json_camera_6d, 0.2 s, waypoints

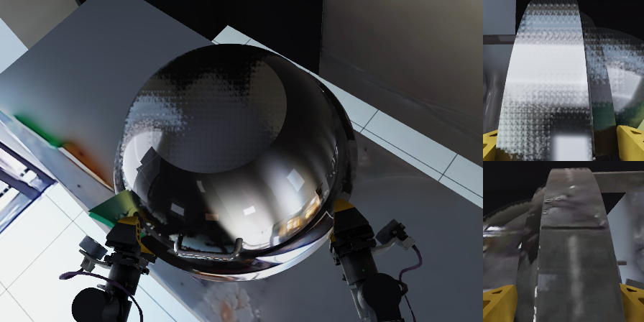R 184 95 778, -23 -87 45, 12 43 90, 63. L -201 126 816, 19 -89 41, -13 -44 -89, 68. Camera 995, -13 -43 -89
{"right": {"position": [0.184, 0.095, 0.778], "rotation": [0.967, -0.256, -0.007, 0.121, 0.429, 0.895], "gripper": 0.063}, "left": {"position": [-0.201, 0.126, 0.816], "rotation": [-0.973, -0.114, 0.199, -0.132, -0.435, -0.891], "gripper": 0.068}}

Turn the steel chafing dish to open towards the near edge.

{"right": {"position": [0.187, 0.106, 0.764], "rotation": [0.977, -0.208, -0.046, 0.133, 0.425, 0.895], "gripper": 0.024}, "left": {"position": [-0.193, 0.119, 0.823], "rotation": [-0.934, -0.236, 0.269, -0.141, -0.450, -0.882], "gripper": 0.027}}
